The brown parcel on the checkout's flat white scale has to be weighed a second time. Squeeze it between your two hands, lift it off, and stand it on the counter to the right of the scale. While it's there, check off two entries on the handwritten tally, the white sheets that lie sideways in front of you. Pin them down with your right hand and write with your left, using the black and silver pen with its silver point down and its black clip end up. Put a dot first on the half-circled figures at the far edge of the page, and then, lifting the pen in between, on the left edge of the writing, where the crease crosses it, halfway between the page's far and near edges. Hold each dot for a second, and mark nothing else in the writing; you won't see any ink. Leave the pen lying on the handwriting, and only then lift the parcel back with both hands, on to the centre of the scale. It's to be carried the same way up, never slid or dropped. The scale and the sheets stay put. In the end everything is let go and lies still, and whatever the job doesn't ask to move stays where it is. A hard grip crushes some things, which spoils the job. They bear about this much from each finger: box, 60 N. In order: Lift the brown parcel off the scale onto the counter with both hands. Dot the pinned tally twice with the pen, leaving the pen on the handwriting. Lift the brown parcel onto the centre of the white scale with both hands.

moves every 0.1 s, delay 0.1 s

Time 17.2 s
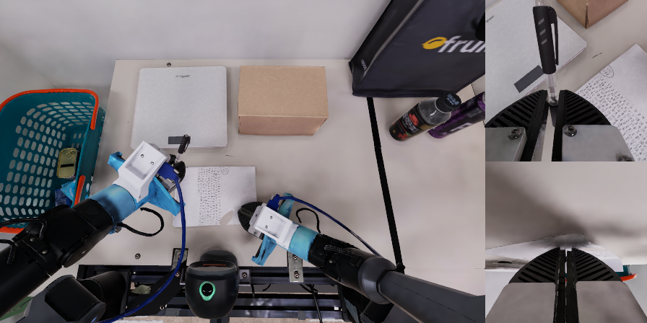C574 R497642259430560538452499412000 L464620286536571561578513439011

R502503499 L554499519503501477490
R502503499 L546501516500501478490
R502503499 L540505514499501481490
R502503499 L537508513498501483490
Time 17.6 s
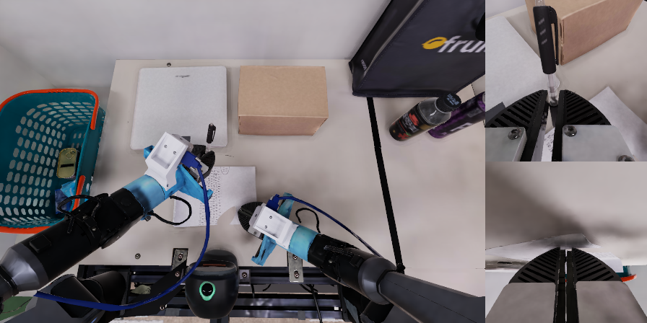C574 R497642259430561538452500412000 L480622291552560562579495439011

R502503499 L529509511498501486490
R502503499 L523508508498500489490
R502502499 L516503505499500492490
R502502499 L510499504501501495490
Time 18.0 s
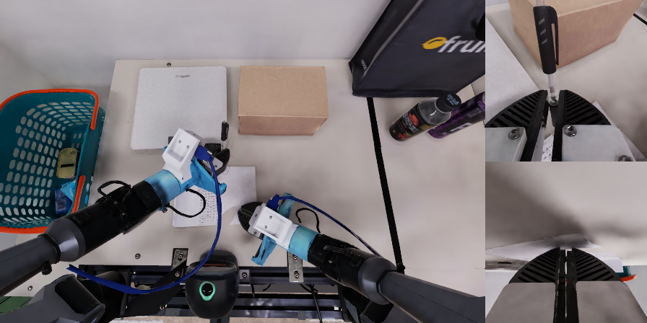C574 R497642259430561538452500412000 L487627294558556559578484439011

R501502499 L507496503502501496490
R501502499 L506495503502501496490
R501502500 L505496503502500497490
L505497502
